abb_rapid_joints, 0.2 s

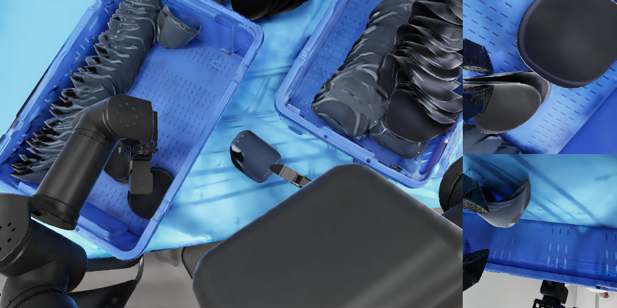R joints 46 -33 27 -105 90 15 -23, 195 -129 117, 83 44 -35, 24 28 93, 50. L joints -57 19 -83 -63 -77 -62 -60, 432 167 59, 17 30 -94, 44 83 35, 14. Camera 156 21 996, 14 -8 -99, -51 -86 0
T_ROB_R: MoveAbsJ [45.9,-32.6,27.5,-105.0,89.7,15.0,-22.7], vmax, fine, tool0;
T_ROB_R: g_MoveTo 49.7;
T_ROB_L: MoveAbsJ [-56.9,19.4,-83.3,-62.8,-76.7,-61.5,-60.3], vmax, fine, tool0;
T_ROB_L: g_MoveTo 14.3;

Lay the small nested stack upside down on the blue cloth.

T_ROB_R: MoveAbsJ [47.8,-33.6,26.7,-106.1,86.5,13.7,-26.7], vmax, fine, tool0;
T_ROB_R: g_MoveTo 49.8;
T_ROB_L: MoveAbsJ [-60.2,23.5,-84.0,-71.6,-79.0,-65.9,-53.5], vmax, fine, tool0;
T_ROB_L: g_MoveTo 0.0;
